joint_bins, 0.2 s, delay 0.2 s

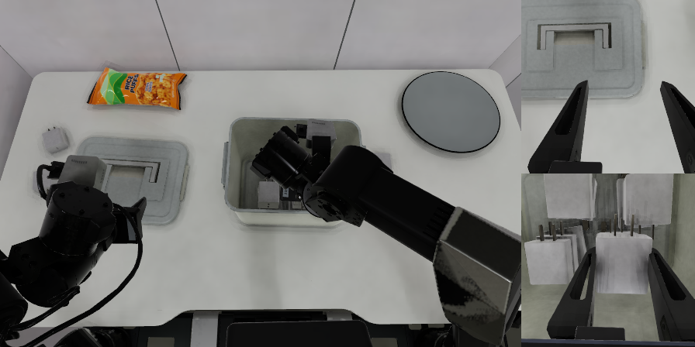R joints 52 121 -112 65 -22 52, 293 -59 117, 46 -3 -89, -6 -100 0, 40. L joints -38 71 -59 38 23 -25, 238 247 173, 70 -4 -71, -6 -100 -1, 61. Camera 77 27 673, 38 0 -92, 0 -100 0

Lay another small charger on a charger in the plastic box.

129 128 128 128 128 128 133 128 128 128 128 128 128 162
